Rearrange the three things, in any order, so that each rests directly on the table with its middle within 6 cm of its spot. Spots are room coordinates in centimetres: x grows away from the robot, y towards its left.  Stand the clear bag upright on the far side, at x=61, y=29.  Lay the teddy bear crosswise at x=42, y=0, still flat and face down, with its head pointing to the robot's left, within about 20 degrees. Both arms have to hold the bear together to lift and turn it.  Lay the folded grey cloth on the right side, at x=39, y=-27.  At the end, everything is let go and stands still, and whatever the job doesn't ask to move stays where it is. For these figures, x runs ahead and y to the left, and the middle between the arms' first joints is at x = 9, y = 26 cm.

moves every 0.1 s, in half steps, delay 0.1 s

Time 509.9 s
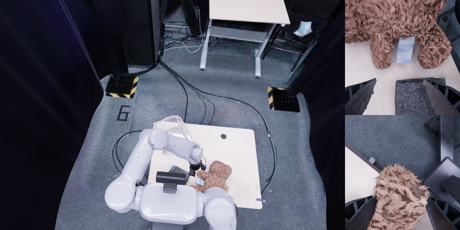C561 R585878283506600503418507443054e569775215 L555857333521595476445491417064e487739343

R460504481 L537510497493512490500
R478502490e482498495 L517506501498504494500e493528498
R485502492e484500497 L504504501e488518502
R487502494
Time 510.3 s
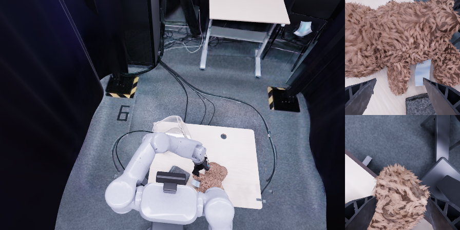C561 R581878281505600503418505443054e566774213 L560858333524593473440492420064e489745342

R490502495
R490502495
R490502495
R490502495
R492502494
R492502496 L503518495
R492502496 L507536489
R492502494 L510552484501498502500
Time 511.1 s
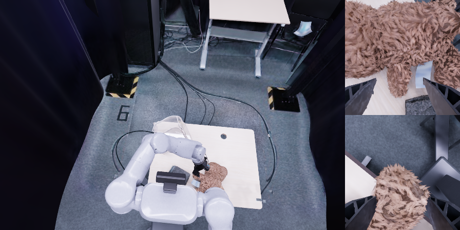C561 R581878281505600503418505443053e566774213 L560860333524593472441492420064e489748341

R492502494 L514558483e509566474
R492502496 L514560485e505572471
R492502496 L517556480497496499500
R492502494 L512542486498496501460
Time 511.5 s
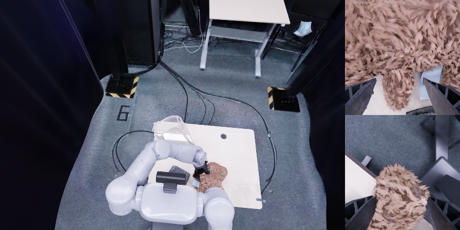C561 R581878281505600502418505443053e566774213 L562872330524593473442492419064e491759336

R492502494 L506528487500498500460
R492502496 L505514496502500499460
R492502496 L503506495500502500466e498514494
R492502496 L503502495500502500468e497510497
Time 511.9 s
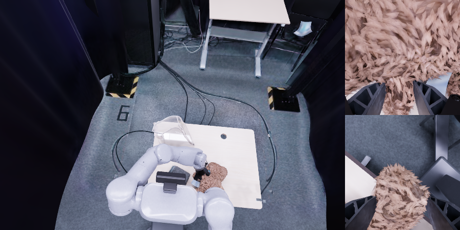C561 R580878281504600502418505443053e566774213 L564876329524593474443491418032e492764333

R495502497 L503502495497500499469
R495502497 L501502496499500498469
R495502497 L501500496
R495502497 L501500496
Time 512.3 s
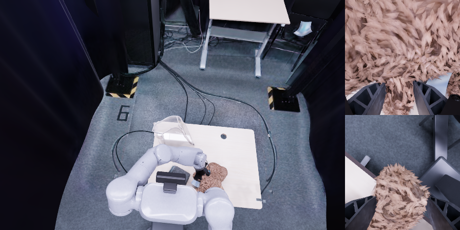C561 R580878281504600502418505443053e566774213 L564877329524593473443492418031e492764333

R495502497 L501500496
R495502497 L501502496
R495484497 L501484496
R495468497 L501468496
R498450501 L503450497
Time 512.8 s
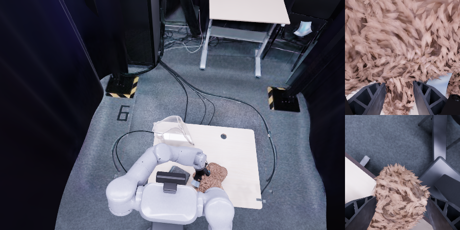C561 R579877280503600501418503443053e566773212 L563875328524593473443491418031e491763334

R503440503 L507438502
R504448505e489478485 L507446502e476480522
R503458503e482486489 L507456502e477492514
R503478503 L506476498
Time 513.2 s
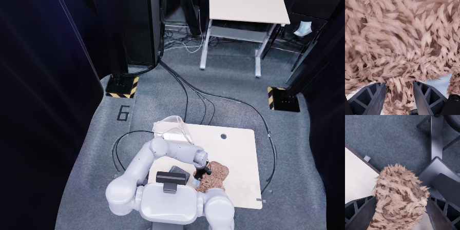C561 R579867280503600501418503443053e566769210 L563865328524593473443491418031e487758339

R505490503 L504490499
R505496503 L504496499
R506496505 L504498501
R504498505 L504498501
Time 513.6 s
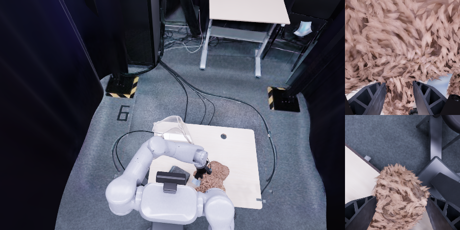C561 R579865280503600501418503443053e566768209 L564863328524593473443491418031e486757340

R504498505 L503498501
R505498503
R503498503
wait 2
R522498510501492497490 L504500501501492502490
R542496518503484495490 L508498504501484502490
R556498524501476497490 L509498503498478501490
R559500527500472500490 L509500501498474501490
R570500536499466498490 L511500503497468499490
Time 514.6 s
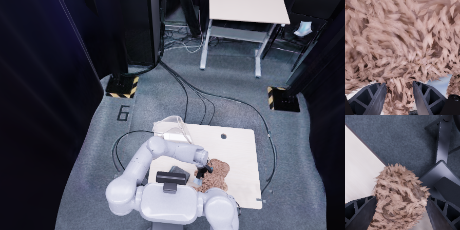C561 R587864284504600504426505433053e572768211 L566863330527594477454492412031e484759340

R575500543499462498490 L511500503497464499490e470540493
R579500557499458498490 L513500506497458499490e467546489
R582500566499456498490 L514500506497456499490
R577498578499454498490 L513498508497454499490
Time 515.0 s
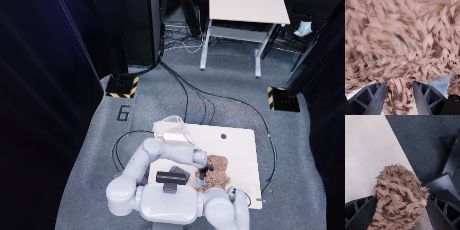C561 R601864294503600505448506415053e587770219 L568863332532594486480492402031e479766338

R576498587499450498490 L513498508496452499490
R567498598497448499490 L509500510496450499490
R561498605497448499490 L509498510495448497490
R548496613499448498490 L507498508497446497490
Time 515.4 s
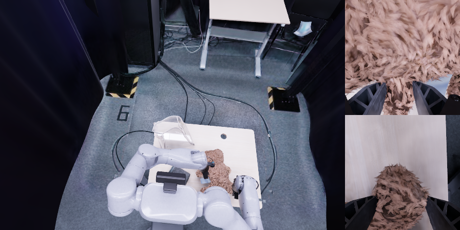C561 R615865312501600505482505402053e603772236 L570863337535594498516492402031e475775333

R539496616499446498490 L507498508497446497490e492536469
R525496618499446498490 L504498505495448497490e496526474
R515492621502448499490 L502494512497450499490
R502492617502450499490 L502496506497450497490
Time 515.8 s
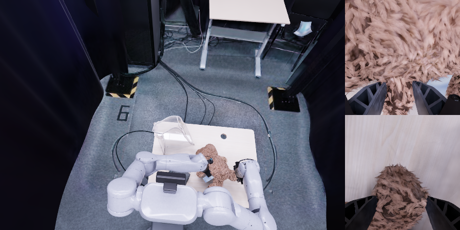C561 R621865334499600505522505402053e612774257 L570863340533594512553492416031e473784326

R492494614502452499490 L501496504497452497490
R477504606502454499490 L496506501497454497490
R469510600502458499490 L496512499497456497490
R461522588501462502490 L494524495497460497490
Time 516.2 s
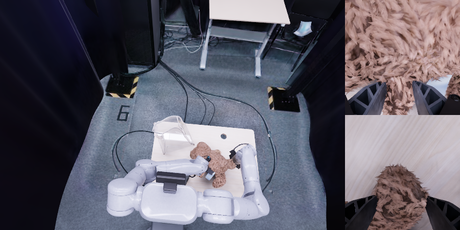C561 R618866357498600504558504419053e608779279 L568864343528593524582490444031e474791317

R458528580501464502490 L496530495497462497490
R457532568501468502490 L496534493497468499490
R456532560501472502490e474494571 L495536491497472499490
R460530546501478502490e481488560 L499534490497478499490
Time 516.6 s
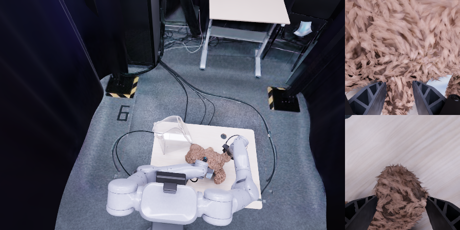C561 R611872369498600503575504434053e602782292 L566870344522593529593489464031e476793312

R466526538501480502490 L503530489497482499490
R478516524501490504490 L505520488497492499490
R487510511 L505512490
R492504509503500501532 L508506491499502498530
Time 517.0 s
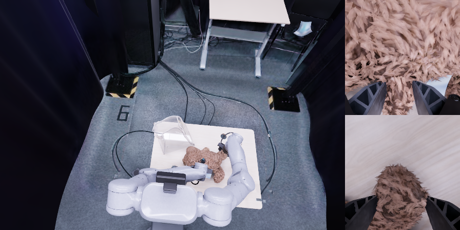C561 R607877374497600503582504443052e599780301 L565875344519593531596489475030e478794308

R492502507503500501532e507488508 L509504489499502498530
R494502502501500502525e509488508 L505502490500502500524
R510500497499500498506 L499504496500500500505
R508500499 L497504499
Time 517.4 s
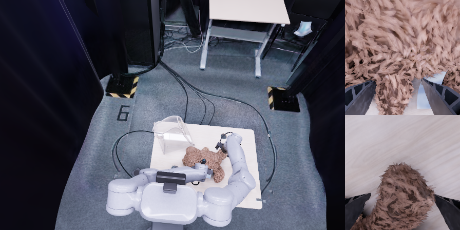C561 R605878375496600504582506443082e600779302 L567875343520593531596488474059e479794308

R503502497 L497502499
hold
hold
hold
